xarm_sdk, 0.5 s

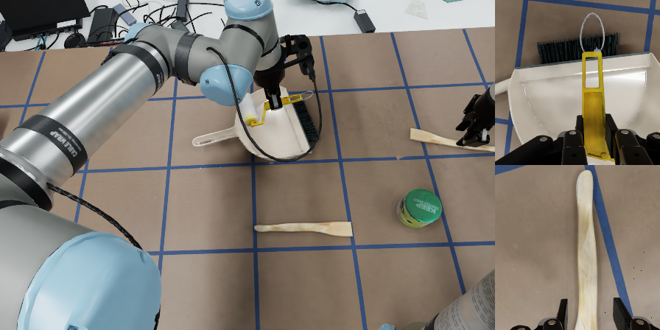R 592 -564 47, 0 0 -100, -96 27 0, 45. L 643 -62 163, 5 -15 -99, -99 -16 -2, 22. Camera 178 -17 824, 41 4 -91, -2 -100 -5
right.set_servo_cartesian([592.0, -564.1, 47.3, 179.9, 0.1, -105.5])
right.set_gripper_position(439)
left.set_servo_cartesian([643.4, -62.0, 162.8, -178.7, -9.0, -81.2])
left.set_gripper_position(211)

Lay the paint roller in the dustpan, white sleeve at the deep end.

right.set_servo_cartesian([591.9, -564.0, 47.1, 179.9, 0.1, -105.6])
right.set_gripper_position(433)
left.set_servo_cartesian([646.2, -74.2, 163.4, -179.5, -9.3, -80.1])
left.set_gripper_position(4)
